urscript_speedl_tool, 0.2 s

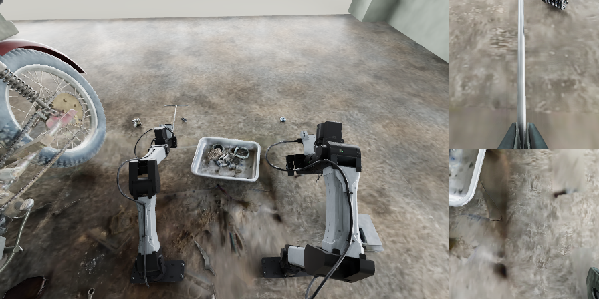R 276 582 386, -2 89 46, 100 -1 6, 98. L -323 848 759, -3 56 82, 100 1 3, 7. Camera 892, 0 78 62, 100 1 0

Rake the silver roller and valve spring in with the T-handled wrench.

speedl(in_tool([0.000, 0.000, 0.000, 0.00, 0.00, 0.00]), a=5) # right
rq_move(0) # right
speedl(in_tool([-0.091, 0.006, -0.016, 0.00, -0.18, 0.00]), a=5) # left
rq_move(255) # left
